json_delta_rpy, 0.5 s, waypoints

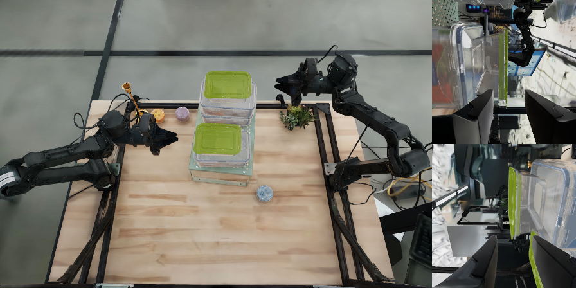R 238 -185 344, 4 100 2, 0 2 -100, 27. L 80 160 269, -2 -100 -1, 2 -1 100, 26. Camera -299 14 1037, 42 1 -91, 1 -100 -1

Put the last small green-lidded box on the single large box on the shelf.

{"right": {"position": {"x": 0.0, "y": 0.1, "z": -0.6}, "rotation": {"roll": -0.1, "pitch": 0.2, "yaw": 0.0}}, "left": {"position": {"x": -0.1, "y": 1.8, "z": 2.1}, "rotation": {"roll": -1.2, "pitch": -1.0, "yaw": 0.2}}}
